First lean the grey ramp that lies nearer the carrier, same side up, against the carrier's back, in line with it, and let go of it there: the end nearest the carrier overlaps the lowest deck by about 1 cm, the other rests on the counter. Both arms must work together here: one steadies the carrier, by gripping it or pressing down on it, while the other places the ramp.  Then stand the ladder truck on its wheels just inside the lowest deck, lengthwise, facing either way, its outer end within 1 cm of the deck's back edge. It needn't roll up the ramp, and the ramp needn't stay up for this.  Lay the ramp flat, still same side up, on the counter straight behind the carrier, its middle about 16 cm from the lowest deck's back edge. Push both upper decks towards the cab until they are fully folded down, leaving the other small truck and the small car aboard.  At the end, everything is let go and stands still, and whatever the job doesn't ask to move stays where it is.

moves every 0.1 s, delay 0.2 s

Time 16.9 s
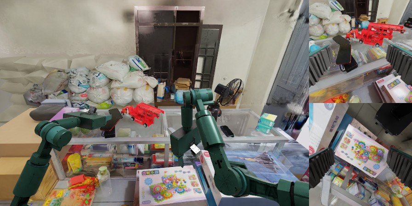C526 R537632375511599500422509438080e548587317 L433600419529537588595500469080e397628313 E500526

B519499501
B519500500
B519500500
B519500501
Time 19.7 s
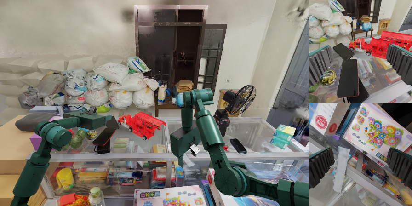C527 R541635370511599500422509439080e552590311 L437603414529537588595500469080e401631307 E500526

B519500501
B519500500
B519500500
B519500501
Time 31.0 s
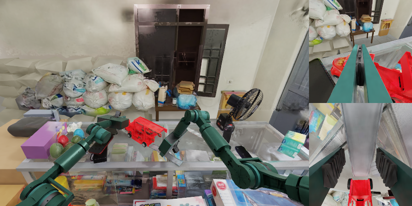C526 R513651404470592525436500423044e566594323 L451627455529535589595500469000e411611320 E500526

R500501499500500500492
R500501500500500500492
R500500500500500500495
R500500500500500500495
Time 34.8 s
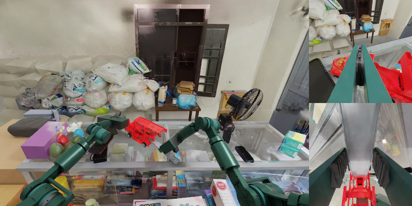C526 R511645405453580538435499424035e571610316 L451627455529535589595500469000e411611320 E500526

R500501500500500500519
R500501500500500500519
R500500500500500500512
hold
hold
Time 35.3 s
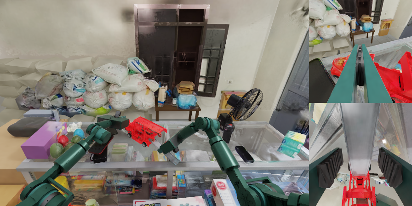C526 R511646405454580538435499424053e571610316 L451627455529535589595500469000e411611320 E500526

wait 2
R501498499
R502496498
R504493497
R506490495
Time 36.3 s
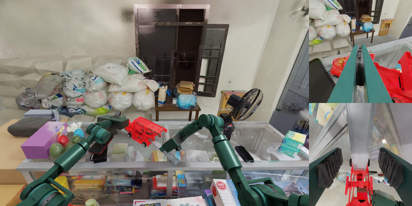C526 R513640403454580538436499424054e572611316 L451627455529535589595500469000e411611320 E500526

R501498499
hold
hold
hold
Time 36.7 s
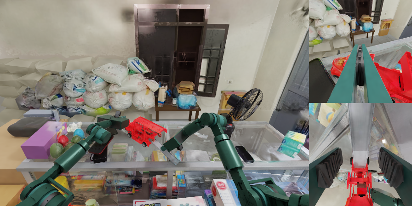C526 R515639402454580538436499424054e572611316 L451627455529535589595500469000e411611320 E500526

R499503501
R497506502
R495511504
R493514506
R492514506
R493512506
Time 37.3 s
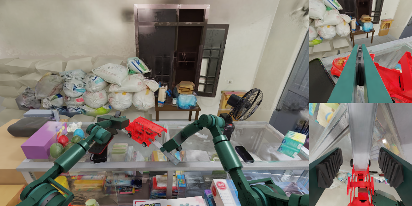C526 R513642404454580538435499424054e572611316 L451627455529535589595500469000e411611320 E500526

R496508504
R497504502
R499501501501500500495
R500500501501500500495
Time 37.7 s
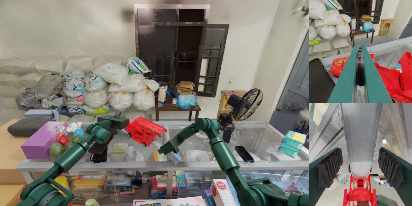C526 R511647405454580538435499424054e572610316 L451627455529535589595500469000e411611320 E500526

R500500501501500500492
R500500500500500500492
R500500500500500500492
R500500500500500500492
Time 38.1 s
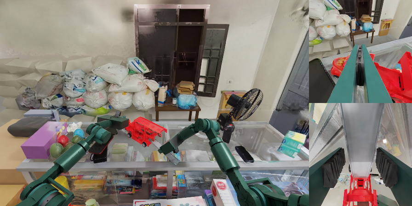C526 R511647406454580539435499424044e571611316 L451627455529535589595500469000e411611320 E500526

R500500500500500500492
R500500500500500500492
R500500500500500500495
R500500500500500500495
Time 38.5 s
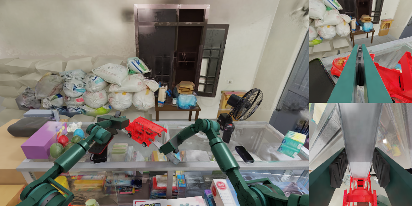C526 R511647406454580539435499424036e571611316 L451627455529535589595500469000e411611320 E500526

R500500500500500500506
hold
hold
hold
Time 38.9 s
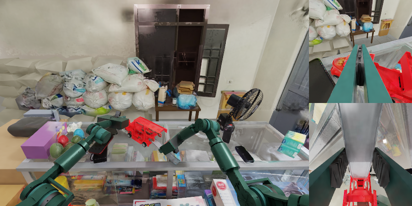C526 R511647406454580539435499424035e571611316 L451627455529535589595500469000e411611320 E500526

R500499500
R501498499
R505497496
R508497493
R512500490498500498500
R516501487497500497500
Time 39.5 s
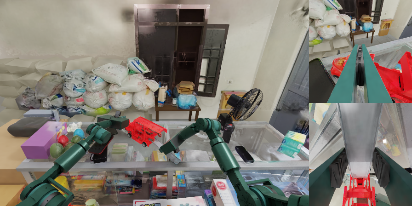C526 R512646404454579539435500424035e572611315 L451627455529535589595500469000e411611320 E500526

R518504486495500493500
R519508485492500490500
R516508488491500491500
R512509491492500491500
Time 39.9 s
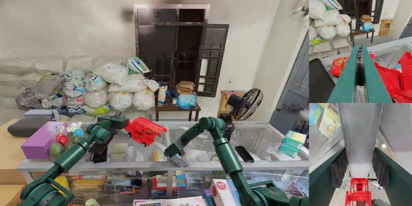C526 R518647398460585533436499424035e573612315 L451627455529535589595500469000e411611320 E500526

R507508495495500494500
R503506498498500498500
R501503499
R501502500
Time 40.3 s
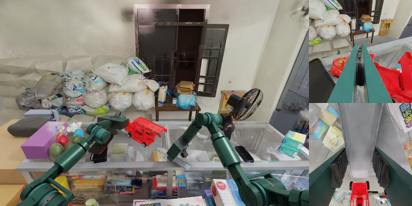C526 R523650395469592525436499423036e573608318 L451627455529535589595500469000e411611320 E500526

R501502500500500499519
R500501500500500499519
R500500500500500500512
hold
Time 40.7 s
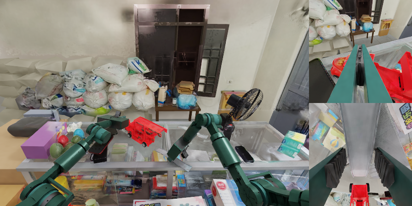C526 R523651395470592524436499423047e573608318 L451627455529535589595500469000e411611320 E500526

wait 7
R500497500
R500495500
R502490500501497499500
R505486500502495499500
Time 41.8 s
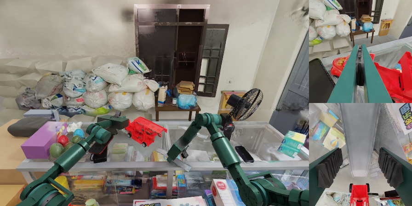C526 R523651395470592524436499423054e573608318 L451627455529535589595500469000e411611320 E500526

R513485501505487497506
R520486501508479494506
R529488502511471492500
R535491501513463490500
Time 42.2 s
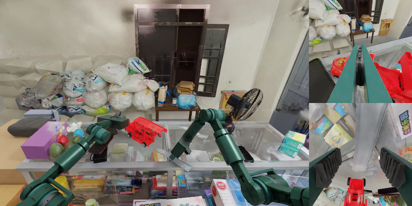C526 R527645395470592525448506415058e577607320 L451627455529535589595500469000e411611320 E500526

R540493502515459489500e540506506
R542495502516457488500e543505505
R543496501516456488500
R545495501516456488500
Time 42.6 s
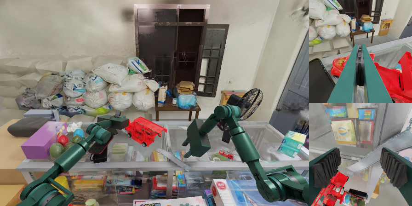C526 R542641396468591527507531405059e593609324 L451627455529535589595500469000e411611320 E500526

R543496501516457487500
R544497502517457487500
R544497502518457487500
R545498502518458487500
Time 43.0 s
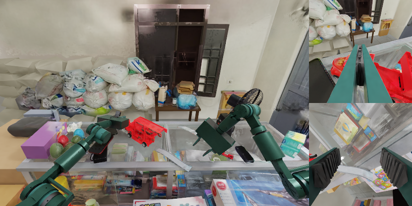C526 R560639396466590528570544443059e615608325 L451627455529535589595500469000e411611320 E500526

R545499501518458487500e543494490
R544499501519458487500e541494488
R543499501518459487500
R542499501517460487500
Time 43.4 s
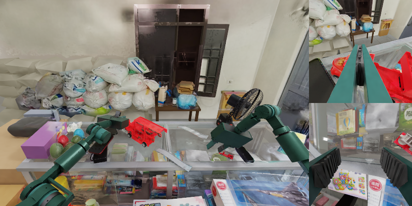C526 R579638397464588530593533513059e634605322 L451627455529535589595500469000e411611320 E500526

R535499501515467489500
R528499501512474492500
R520499501508483495500
R512500500504490497500
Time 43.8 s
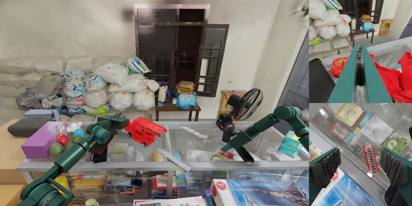C526 R595637398462587532573508568059e649601317 L451627455529535589595500469000e411611320 E500526

R506500500502495498500
hold
hold
hold
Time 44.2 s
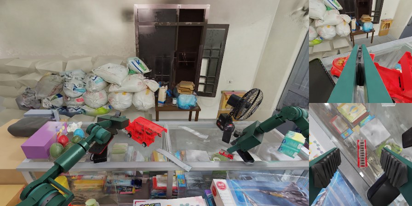C526 R599637398461586532563500578059e653600315 L451627455529535589595500469000e411611320 E500526

hold
R500504500500500500495
R500507501500499500495
R500512502500499500492
R499517504500499500492
R499519503500499500492
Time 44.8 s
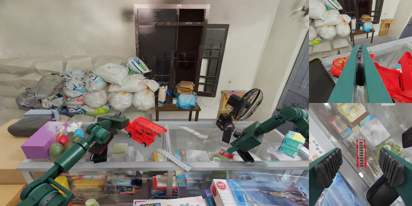C526 R600638398461586532563500578053e653600315 L451627455529535589595500469000e411611320 E500526

R499519502
R499517502
R498513501
R499509500
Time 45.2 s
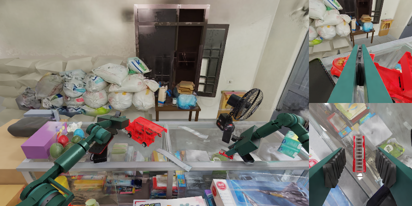C526 R599646400460586532562500578044e652603314 L451627455529535589595500469000e411611320 E500526

R500506500
R500503500
hold
hold
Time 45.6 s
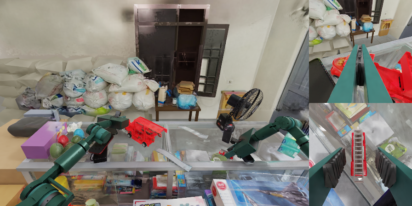C526 R599649400460586532562500578044e651605314 L451627455529535589595500469000e411611320 E500526

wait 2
R499501500500499500495
R499502499500499500495
R499502499500500500493
R499503500500500500494
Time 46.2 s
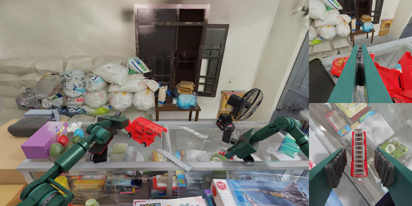C526 R599650400460586531562500579040e651605313 L451627455529535589595500469000e411611320 E500526

R500502500500500500492
R500500499500500500492
R500500500500500500492
R500500500500500500492
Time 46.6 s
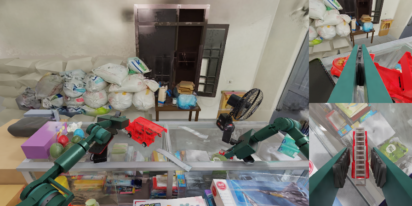C526 R598651400460586531562500579029e651605313 L451627455529535589595500469000e411611320 E500526

R500500500500500500492
R500500500500500500492
R500500500499500500495
R501500500500500500495
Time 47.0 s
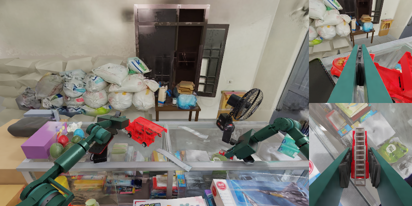C526 R598651400460586531562500579022e651605313 L451627455529535589595500469000e411611320 E500526

R500498500500500500506
R499497500
R491494502
R484492505500501500500
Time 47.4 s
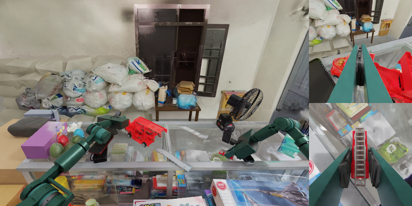C526 R598650400460586531561500579022e650605314 L451627455529535589595500469000e411611320 E500526

R471492509500502500500
R460493512500502500500
R452495514501502500500
R448498515
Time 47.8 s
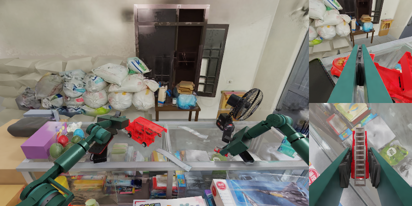C526 R589648402461587531563500578022e644604318 L451627455529535589595500469000e411611320 E500526

R448500515500501500500
R449500515
R459503512
R468504509
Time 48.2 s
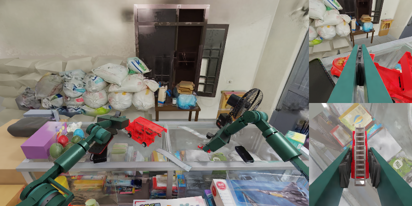C526 R568647409462587532565500576022e628604325 L451627455529535589595500469000e411611320 E500526

R480505505
R492506503
R497505501
R499503500
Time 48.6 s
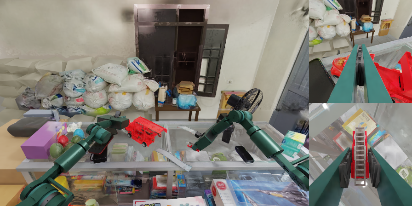C526 R557650412462587532565500576022e617602328 L451627455529535589595500469000e411611320 E500526

R499502500500500500518
R500500500500500500518
R500500500500500500511
hold
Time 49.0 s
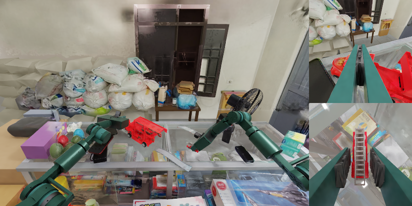C526 R556650412462586533565500576034e616603328 L451627455529535589595500469000e411611320 E500526

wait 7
R502499499502500502500
R504497497503500504500
R509496493506500508500
R512494490509500511500
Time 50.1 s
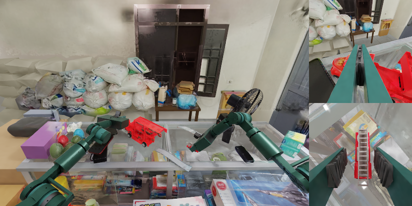C526 R556650411460585534565500576040e619605326 L451627455529535589595500469000e411611320 E500526

R516495486512500514500
R520498483514501516500
R521501480514500517500
R522502481514500518500
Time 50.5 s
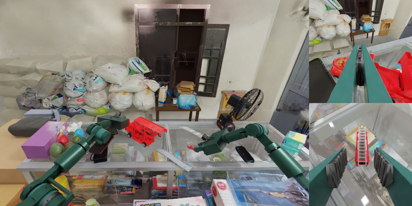C526 R561647407445569547565500576040e633616314 L451627455529535589595500469000e411611320 E500526

R517505485512501515500
R511507488509501513500
R505507496507500509495
R498507500504500506495
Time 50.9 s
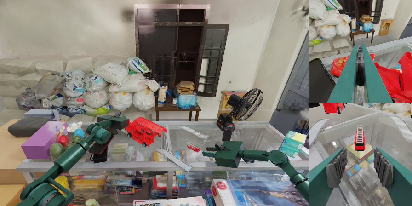C526 R569646401432543559565499576040e644629294 L451627455529535589595500469000e411611320 E500526

R496504502502501503492
R497503502500500501492
R498501502500500501492
R499500501500500500492
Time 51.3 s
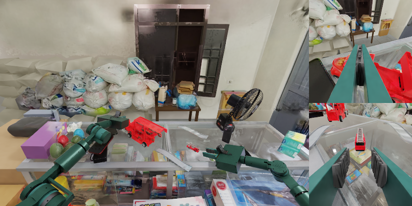C526 R569648402429534562566500576030e641634288 L451627455529535589595500469000e411611320 E500526

R500500500500500500493
hold
hold
hold
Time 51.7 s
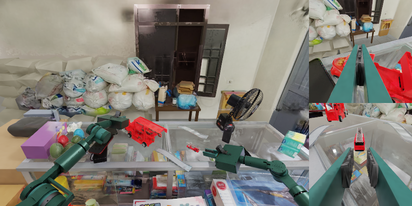C526 R568648402429534562566500576019e640634289 L451627455529535589595500469000e411611320 E500526

R499500500
R498501501
R496501503
R494500505
R494500505
R494500505
R494500505
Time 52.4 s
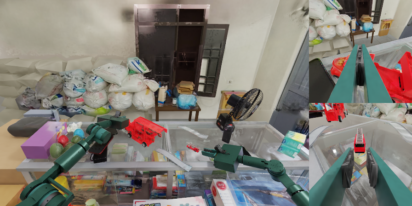C526 R567648403429534562566501575019e639634290 L451627455529535589595500469000e411611320 E500526

R494500505
R495501504
R496500503
R498500502
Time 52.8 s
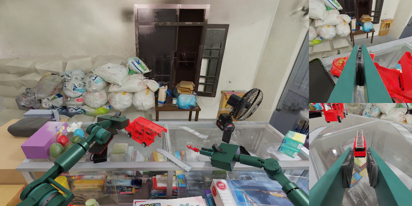C526 R564649405429534562566501575019e636634292 L451627455529535589595500469000e411611320 E500526

R499500502
R499500501500500500494
R499500500500500500494
R500500500500500500491
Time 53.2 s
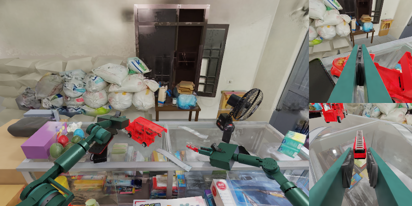C526 R563649406429534562566501575017e635634293 L451627455529535589595500469000e411611320 E500526

R500500500500500500492
R500501500500500500493
R500500500500500500495
R500500500500500500495
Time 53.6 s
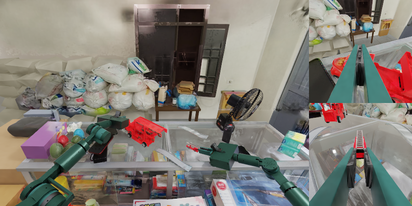C526 R563649406429534562566500575012e635634293 L451627455529535589595500469000e411611320 E500526

R500500500500500500504
hold
hold
hold
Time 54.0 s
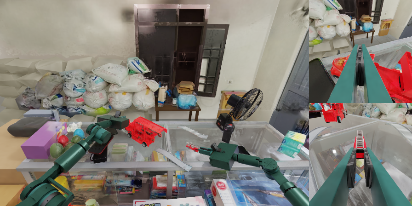C526 R563649406429534562566500575012e635634293 L451627455529535589595500469000e411611320 E500526

R500498500
R500497500
R496494499
R491491497
R482489495501500501500
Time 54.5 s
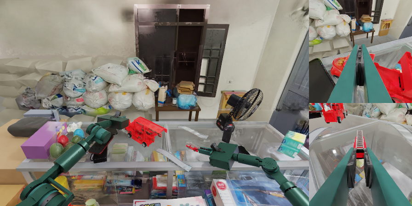C526 R563648406429534562566501575012e635634293 L451627455529535589595500469000e411611320 E500526

R475488492502500501500
R467489489502499502500
R460489487502499502500
R457490487502500502500
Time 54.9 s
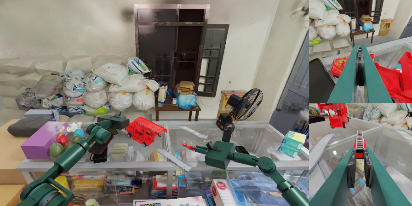C526 R554643403428532562565500576012e632635293 L451627455529535589595500469000e411611320 E500526

R457490487502500503500
R459492491
R461493495501500501500
R466495500
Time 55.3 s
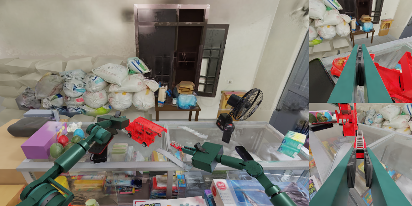C526 R536639398427528562565500576012e623638291 L451627455529535589595500469000e411611320 E500526

R471497504501500501500
R479498506
R485499507
R491499505
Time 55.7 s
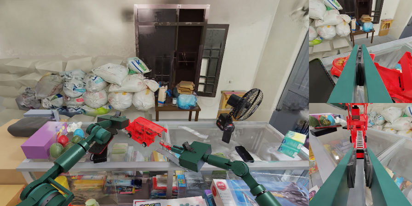C526 R523638398427527563565501576012e613639293 L451627455529535589595500469000e411611320 E500526

R495499503
R498500502
hold
hold
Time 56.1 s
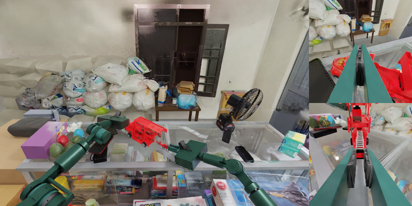C526 R519637400427526563565501576012e609638295 L451627455529535589595500469000e411611320 E500526

hold
R498500501
R497500502
R493501505
R490501508
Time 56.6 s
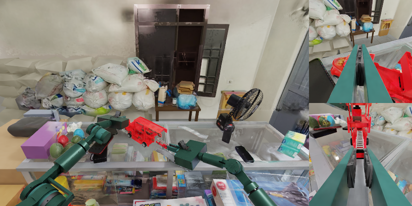C526 R519637400427526563565501576012e608638295 L451627455529535589595500469000e411611320 E500526

R487501510
R486500511
R486499511
R486498512
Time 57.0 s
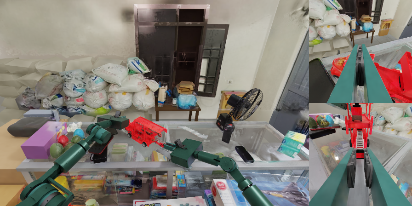C526 R514638404427527563565500576012e604636298 L451627455529535589595500469000e411611320 E500526

R486498512
R485499512
R485499512
R486499511
